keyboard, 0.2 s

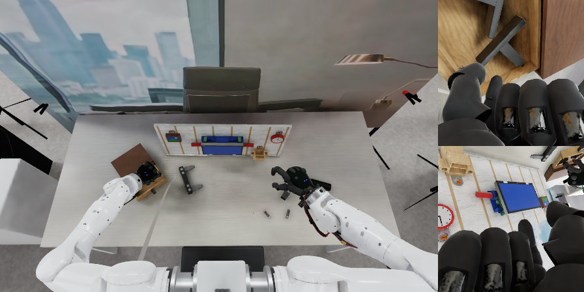R 194 953 341, -85 52 4, 4 15 -99, 26, tips -19 -130 192, -9 -162 192, -19 -118 105, -9 -115 98, 5 -116 88. L -337 1182 427, -1 100 -3, 38 3 93, 14, tips -13 146 195, -9 160 188, -13 122 113, 1 121 103, 13 122 91. Camera 1233, -1 89 45, 100 2 0

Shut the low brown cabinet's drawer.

R> z2 L> f1 z3
